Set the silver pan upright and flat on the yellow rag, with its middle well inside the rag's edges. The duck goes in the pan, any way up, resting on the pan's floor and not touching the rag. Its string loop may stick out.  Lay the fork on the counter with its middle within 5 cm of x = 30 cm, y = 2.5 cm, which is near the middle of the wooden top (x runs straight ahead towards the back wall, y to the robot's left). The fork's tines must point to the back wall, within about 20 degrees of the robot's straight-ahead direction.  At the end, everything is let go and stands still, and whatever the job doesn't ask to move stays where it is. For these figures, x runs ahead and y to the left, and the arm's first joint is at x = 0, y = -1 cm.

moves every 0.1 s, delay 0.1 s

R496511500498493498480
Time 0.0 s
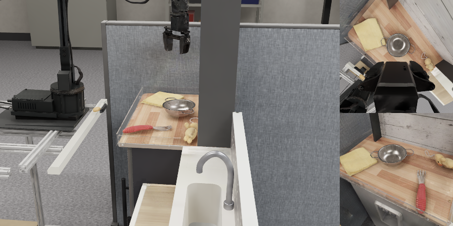C522 R504568535499600503433497574052

R494524501496486495480
R491529501495483494489
R490526503496483493500
R490526503496483492500
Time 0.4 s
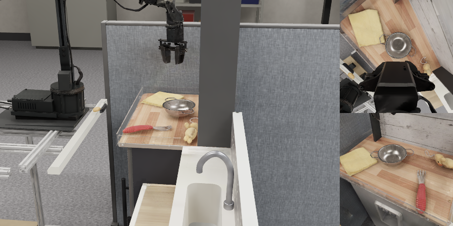C522 R501577534503600498421504561033

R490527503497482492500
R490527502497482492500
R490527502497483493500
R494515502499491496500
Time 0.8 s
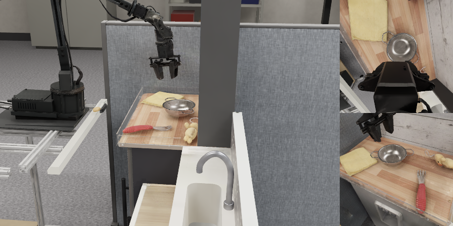C522 R497589535514599495409515539033

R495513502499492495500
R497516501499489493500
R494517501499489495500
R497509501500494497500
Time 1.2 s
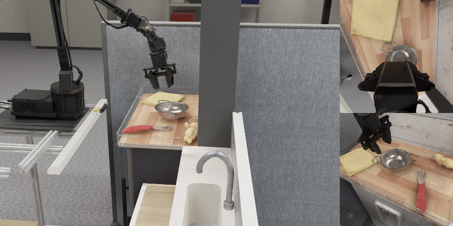C522 R495596535521598496406522525033

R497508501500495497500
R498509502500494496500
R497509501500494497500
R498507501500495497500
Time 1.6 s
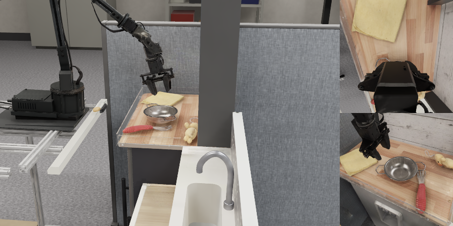C522 R493599535525597497405525518033

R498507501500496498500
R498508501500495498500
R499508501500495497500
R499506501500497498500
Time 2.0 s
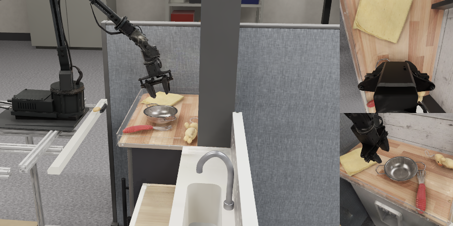C522 R493601535528596498405528511033

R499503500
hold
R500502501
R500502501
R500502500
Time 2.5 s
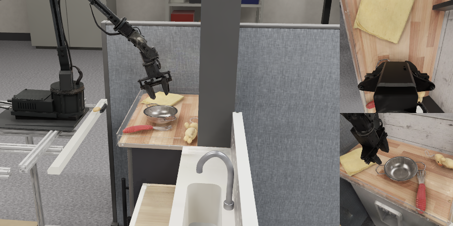C522 R493602535529596499405529510033

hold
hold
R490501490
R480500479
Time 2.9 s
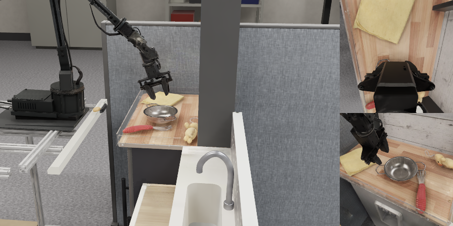C522 R492603535529596499405529507033

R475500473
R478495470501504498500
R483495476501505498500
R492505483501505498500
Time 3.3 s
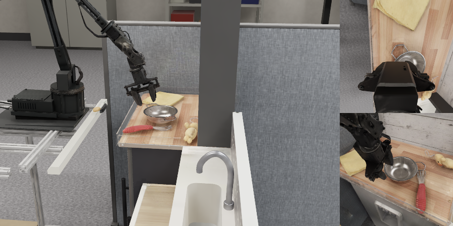C522 R482604526527596500404527504033

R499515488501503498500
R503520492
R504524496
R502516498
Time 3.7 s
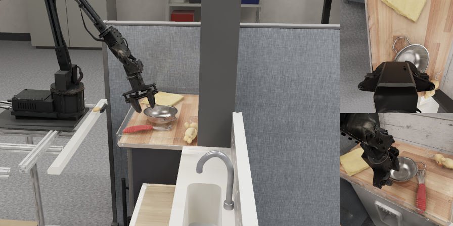C522 R483609523531595500405531506033

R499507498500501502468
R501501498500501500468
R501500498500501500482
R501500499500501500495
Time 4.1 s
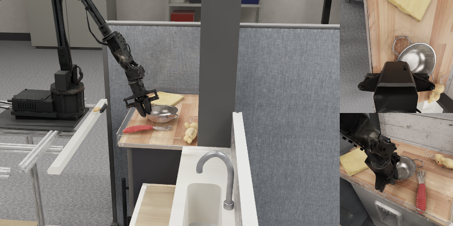C522 R483612522530596500405530506006

R501500499500502500495
R500500499500501500495
R500491499
R500483499
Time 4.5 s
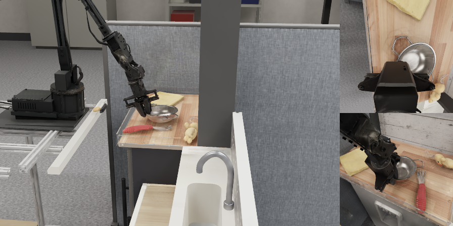C522 R483612522529596500405529507006

R501477499
R505473499500501497495
R504481499500501497495
R503490498499500497495
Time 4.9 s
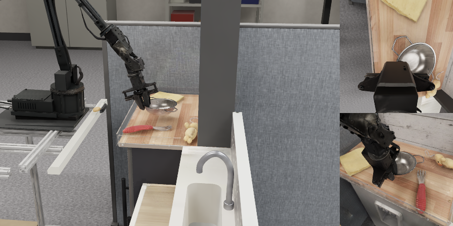C522 R482606523528596500404527507006

R502495498
R502496499
R502496499
R502496499
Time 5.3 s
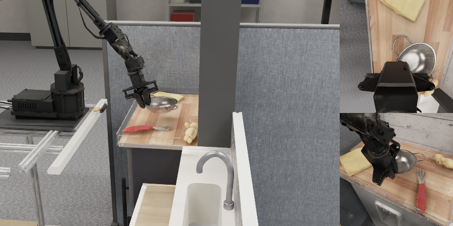C522 R483605522528596500404528507006

R501497499
R501498499
hold
hold
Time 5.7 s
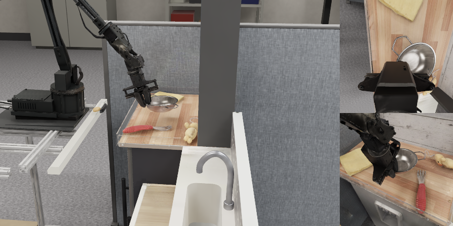C522 R483604522529596500405529507006

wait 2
R500500515
R501499530
R501499532500496499495
R500500534500496500495
R501500537
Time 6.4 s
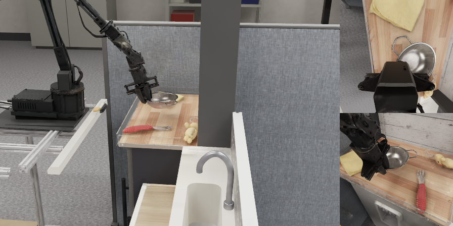C522 R483604530530595498405530511006

R501500542500495500495
R499502529500495501495
R498504528500496502495
R498504533
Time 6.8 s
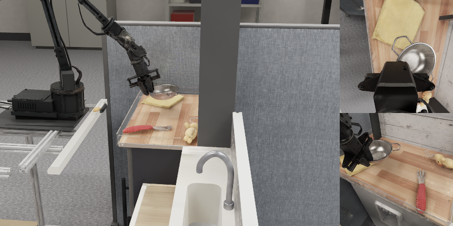C522 R484602543532595500406532511006

R498503541499496501495
R497504529499496501495
R497507525499496502495
R498509524499498502495
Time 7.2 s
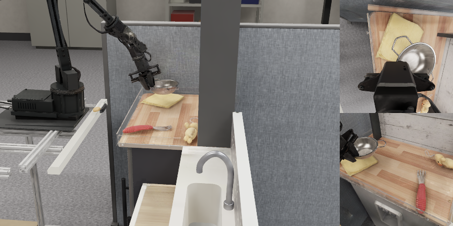C522 R484602554532595500406532511006

R498509525499497502495
R497508521498497502495
R497507512
R497510506
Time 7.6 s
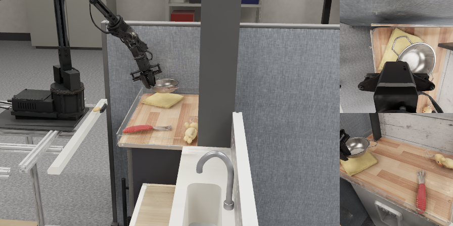C522 R485604562532595500406531510006

R497512504
R497513503
R497513503
R497512504
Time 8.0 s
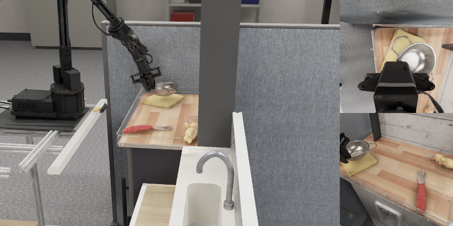C522 R484607563531595498405531510006

R496512503
R496512503
R496509503
R497507502500498501517
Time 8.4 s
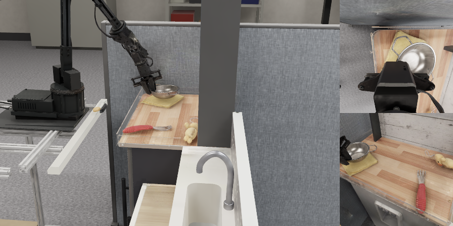C522 R485609564531595498405531510006

R497505502500499501517
R496504502500499501512
R496505501
R496505501
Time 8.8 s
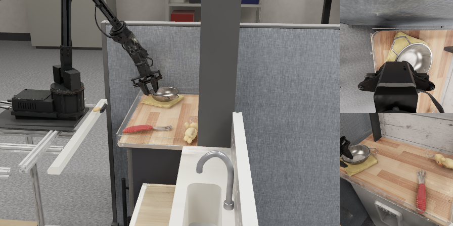C522 R485610564532595499406532510021

R497504500
R498502500
hold
hold
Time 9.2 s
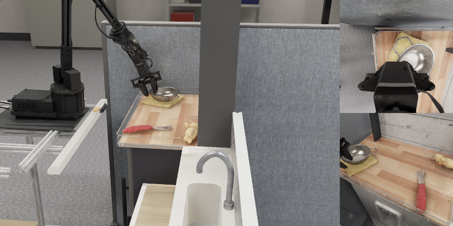C522 R484610564531595499405531509021

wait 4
R494484501
R488467501
R495460488501500501531
R505462475503501502531
R513477466503504502518
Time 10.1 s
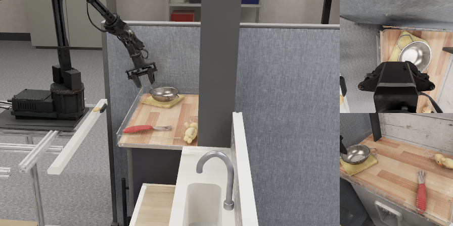C522 R481601562527596499404527504041

R517490462502505502500
R517496462501505503500
R512496475501505502500
R512496475501505502500
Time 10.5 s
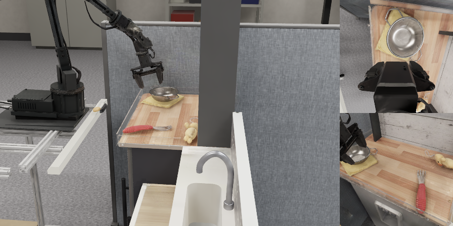C522 R486598549523597500403523507051

R514497469501503504500
R517497463501505504500
R511499474500505503500
R510500475501505504500
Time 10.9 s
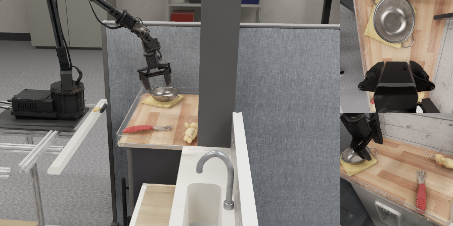C522 R492597539521598500403520509051

R513500470501502505500
R516500463501504504500
R509500474501504503500
R509500475501504504500
